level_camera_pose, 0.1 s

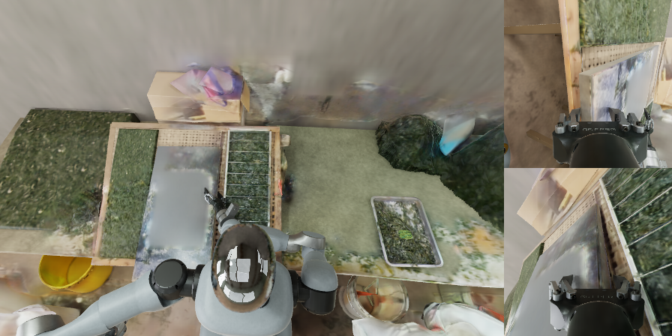R -198 1231 643, -41 33 85, 73 68 9, 75. L -454 1302 233, 31 43 85, 0 -89 45, 54. Camera 1388, 1 84 54, 100 -1 0
R450808411459533585573568509075 L386826308531543585500411545054

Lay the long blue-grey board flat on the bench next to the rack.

R450807411459533585573568509035 L386825308531543585500411545013
